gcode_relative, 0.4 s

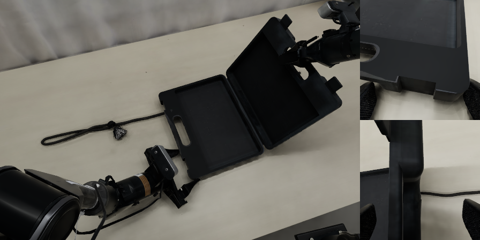R 417 -339 197, 51 37 -78, 15 -93 -34, 87. L 267 -28 15, 30 -80 -51, -94 -35 0, 88. Camera 80 27 656, 45 -10 -89, -22 -98 0

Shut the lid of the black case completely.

T1 G91 G1 X31.8 Y16.5 Z3.6 A0.8 B0.1 C-0.1 S94.7
T2 G91 G1 X0.2 Y0.0 Z-0.1 A0.2 B0.0 C0.0 S77.3
